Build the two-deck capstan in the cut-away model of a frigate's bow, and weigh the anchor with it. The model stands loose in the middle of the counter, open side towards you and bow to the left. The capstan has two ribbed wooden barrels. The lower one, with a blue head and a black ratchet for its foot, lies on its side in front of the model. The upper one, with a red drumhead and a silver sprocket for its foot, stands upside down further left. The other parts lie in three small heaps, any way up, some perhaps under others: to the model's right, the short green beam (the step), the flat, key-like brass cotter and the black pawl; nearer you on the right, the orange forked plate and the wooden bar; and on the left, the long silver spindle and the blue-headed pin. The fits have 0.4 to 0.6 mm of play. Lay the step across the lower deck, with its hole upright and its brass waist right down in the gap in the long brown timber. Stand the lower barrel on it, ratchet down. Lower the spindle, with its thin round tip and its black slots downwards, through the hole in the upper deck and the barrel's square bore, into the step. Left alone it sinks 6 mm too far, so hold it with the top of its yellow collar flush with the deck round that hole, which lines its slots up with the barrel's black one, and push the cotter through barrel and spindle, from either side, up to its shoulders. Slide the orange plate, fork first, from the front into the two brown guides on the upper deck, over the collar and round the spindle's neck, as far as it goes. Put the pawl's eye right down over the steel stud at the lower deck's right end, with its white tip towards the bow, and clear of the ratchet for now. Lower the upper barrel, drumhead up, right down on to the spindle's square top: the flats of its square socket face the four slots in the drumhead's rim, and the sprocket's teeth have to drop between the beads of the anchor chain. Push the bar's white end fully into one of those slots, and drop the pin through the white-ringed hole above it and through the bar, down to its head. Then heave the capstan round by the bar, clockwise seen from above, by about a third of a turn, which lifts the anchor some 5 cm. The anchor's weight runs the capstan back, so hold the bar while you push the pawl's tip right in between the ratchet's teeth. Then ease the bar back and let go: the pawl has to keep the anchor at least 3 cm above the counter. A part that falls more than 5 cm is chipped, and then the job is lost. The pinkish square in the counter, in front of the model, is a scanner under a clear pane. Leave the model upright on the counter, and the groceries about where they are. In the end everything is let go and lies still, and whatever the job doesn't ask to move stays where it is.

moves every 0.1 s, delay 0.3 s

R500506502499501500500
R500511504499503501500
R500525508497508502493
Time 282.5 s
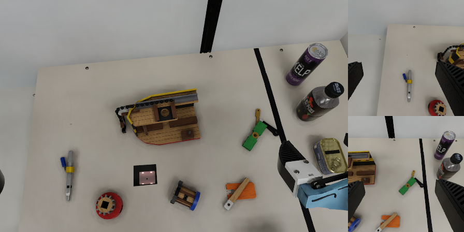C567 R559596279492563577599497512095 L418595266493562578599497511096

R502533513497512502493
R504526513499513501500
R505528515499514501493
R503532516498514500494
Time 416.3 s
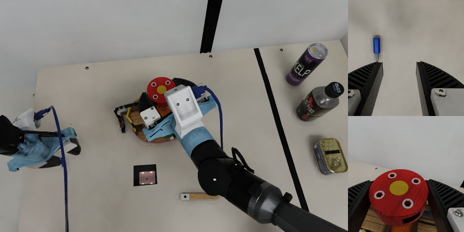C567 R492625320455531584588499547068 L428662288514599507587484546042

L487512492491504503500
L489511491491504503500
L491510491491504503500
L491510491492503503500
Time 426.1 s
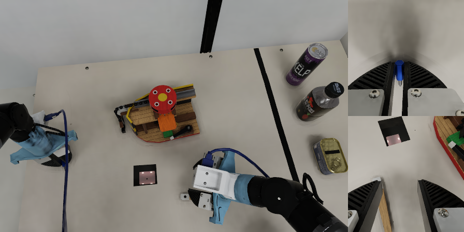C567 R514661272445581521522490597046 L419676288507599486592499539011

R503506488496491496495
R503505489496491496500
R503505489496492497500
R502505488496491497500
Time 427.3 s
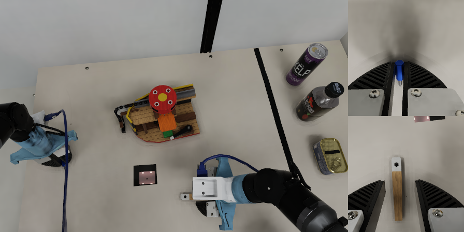C567 R518668265453588503501498600040 L419676288507599486592499539011

R500499497
hold
hold
hold
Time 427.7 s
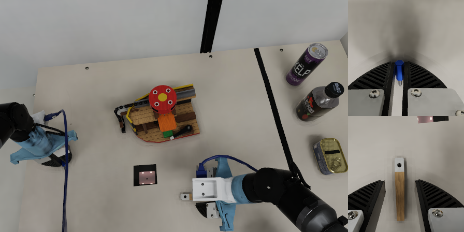C567 R517668264453588500499499600040 L419676288507599486592499539011

hold
R501509500500501500491 L501487501505500500490
R502517500500500500491 L501474501509500500490
R502522500500500500495 L505470502516501498490
R502523501 L509468506522503497490
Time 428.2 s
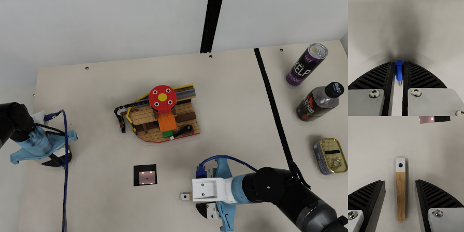C567 R517668263453588500498499600038 L419676288507599486592499539011

R501517501 L512473510526504496490
R501512501 L516476512528504496490
R501507501500503500491 L517477513528504496490
R501505500500503500491 L517477513529504497490
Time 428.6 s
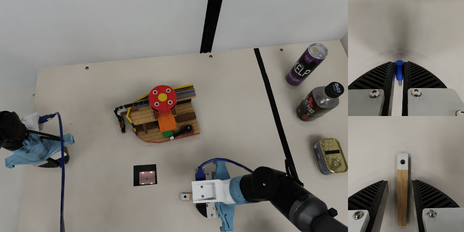C567 R518674263453588498496500600031 L420671286507600498593494537011

R501504500500503500472 L517475513529504498490
R501503499500502500477 L518474513529504499490
R501503499500502500486 L519473513529504500490
R501503499500502500487 L519472513529504500490
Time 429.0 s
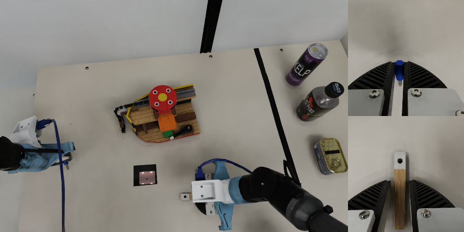C567 R518676263453588499497499600019 L424668288510597523594483529011

R501503499499502500487 L520471512529504501490
R501502498 L520470512529504501490
R502502498 L521468511529504501490
R502502498 L522466511529504500490
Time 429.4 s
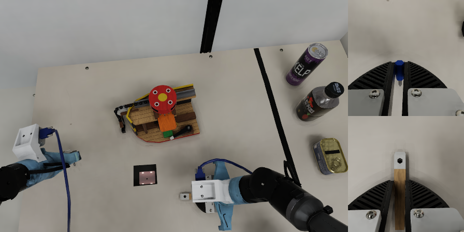C567 R517676263452588500497499600014 L430665290512588547596477518011

R502502499 L523464510529503500490
R502502499 L524462510529503500490
R502502499 L526460509529503501490
R502502499 L528457508530503501490
